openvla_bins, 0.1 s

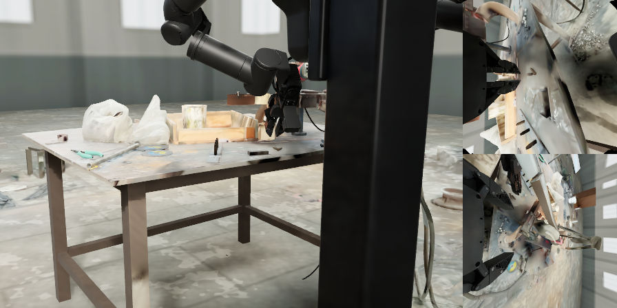R 401 -264 1519, -54 42 73, 76 -13 64, 108. L 138 -72 1487, -12 56 82, -99 3 -16, 19. Camera 277, 0 -98 -19

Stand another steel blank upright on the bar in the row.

128 128 128 128 128 128 255 129 131 129 128 128 128 44
